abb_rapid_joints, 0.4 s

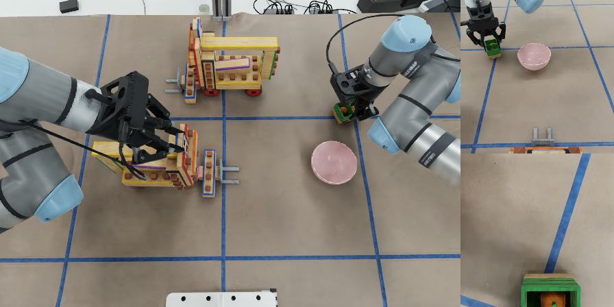R joints 52 -62 76 -73 123 -60, 606 -379 33, 1 0 -100, 95 31 0, 51. L joints -41 -117 -104 -135 -130 5, 419 80 254, 0 -66 -75, -100 3 -2, 32. Camera 186 -21 805, 35 -1 -94, -2 -100 0
T_ROB_R: MoveAbsJ [52.4,-61.8,75.9,-73.1,123.3,-60.4], vmax, fine, tool0;
T_ROB_R: g_MoveTo 50.7;
T_ROB_L: MoveAbsJ [-41.1,-116.6,-104.4,-134.7,-129.8,5.4], vmax, fine, tool0;
T_ROB_L: g_MoveTo 32.1;

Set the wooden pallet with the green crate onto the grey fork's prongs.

T_ROB_R: MoveAbsJ [53.3,-62.1,89.1,-86.6,123.8,-48.0], vmax, fine, tool0;
T_ROB_R: g_MoveTo 10.0;
T_ROB_L: g_MoveTo 0.2;
